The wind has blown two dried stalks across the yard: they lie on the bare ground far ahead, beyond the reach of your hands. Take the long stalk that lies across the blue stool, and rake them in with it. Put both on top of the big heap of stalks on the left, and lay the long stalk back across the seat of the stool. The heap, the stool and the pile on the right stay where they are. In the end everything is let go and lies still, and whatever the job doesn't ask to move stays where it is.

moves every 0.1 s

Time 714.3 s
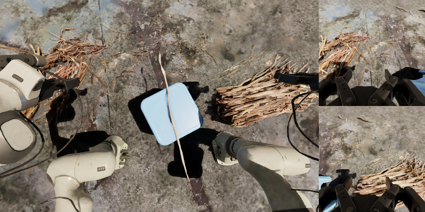C585 R632616295500588548600498502088e621571146 L412618289501588548600498503088e433570140

R494502501498499502500
R488503503497497503500
R473506507493493507500
R462508509489491510500
R452511512486489512491
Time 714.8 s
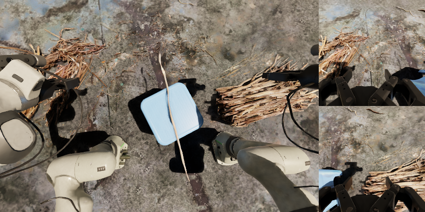C585 R619620297485592536599511513088e627563155 L412618289501588548600498503088e433570140

R449511514486488513491
R447512514485488514488
R447511514485488514500
R447511514485487514491
R447511514485487514495
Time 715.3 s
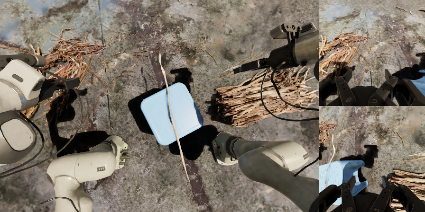C585 R590627303458591503587540527072e634548185 L412618289501588548600498503088e433570140

R448511514485488514491
R448510515485488514495
R448511514485488514491
R448510515485488514495
R447510515486488514491
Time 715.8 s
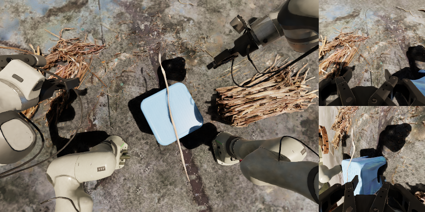C585 R561634309440573467567569530061e621545222 L412618289501588548600498503088e433570140

R448510516486487514500
R449511515485487514492
R449511516485488513500
R448510516485488513491
R448509516485487514495
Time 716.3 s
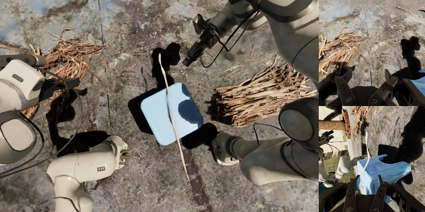C585 R536640315436546439543588521052e602559253 L412618289501588548600498503088e433570140

R454508515487488513492
R460509514489490511500
R473502510492494506500
R483500508495496504500
R495498504498498502500
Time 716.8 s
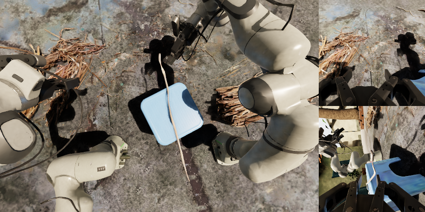C585 R517644320441523423524597509043e594584273 L412618289501588548600498503088e433570140

R500499502
hold
hold
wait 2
R497503496502499504500
R494507493504499507500
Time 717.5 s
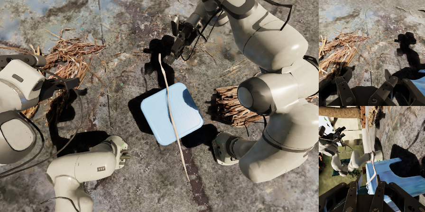C585 R517644320441522422522597511043e594585274 L412618289501588548600498503088e433570140

R489515486507498512500
R486518482509497515500
R485515481505498510500
R486510483503500504500
R491503489
